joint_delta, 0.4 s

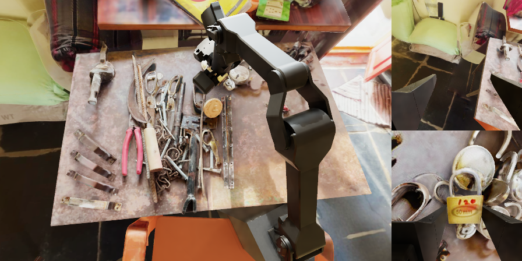R joints -4 136 116 -57 7 -24, 510 -369 24, 21 -14 -97, 31 -93 20, 46. L joints 0 71 75 -43 0 0, 360 314 276, 77 1 -64, 1 -100 0, 86. Camera 188 -131 564, 30 -15 -94, -41 -91 1

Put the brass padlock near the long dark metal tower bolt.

R500494551442500500454
